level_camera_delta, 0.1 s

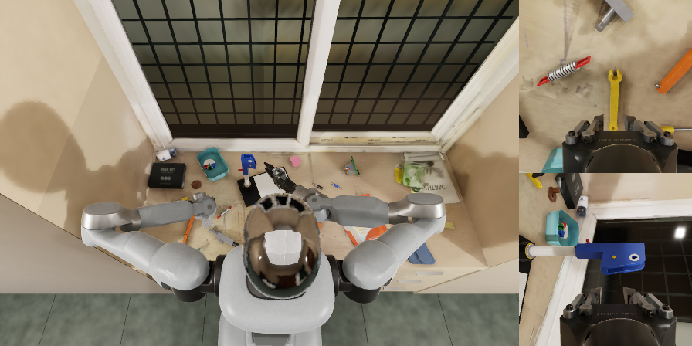R 9 1065 652, -63 17 76, -11 -98 14, 33. L -280 1279 591, -14 87 48, -96 0 -27, 30. Camera 1309, -2 86 50, 100 2 0

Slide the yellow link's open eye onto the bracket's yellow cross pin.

R500500500500500500501 L498508502500500500500
